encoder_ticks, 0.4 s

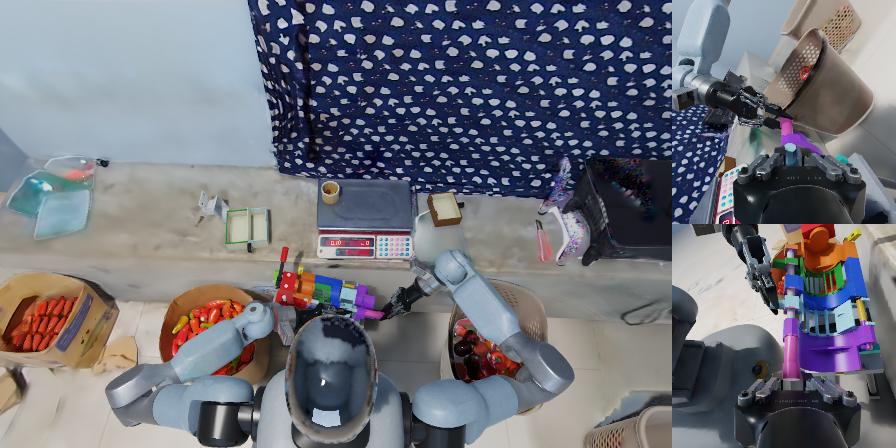R joints -19 34 -22 93 23 -32 -80, 347 -144 57, -29 63 -72, 92 -3 -40, 24. L joints 46 -36 18 -115 24 -20 21, 336 -36 88, 23 -90 -37, -51 21 -83, 18. Camera -88 -12 1334, 52 2 -85, 4 -100 0
1827,2433,1800,3106,2307,1679,1139,24,2567,1642,2255,739,2324,1824,2282,18

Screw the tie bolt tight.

1826,2432,1800,3110,2309,1676,1142,40,2567,1642,2255,739,2324,1824,2283,18
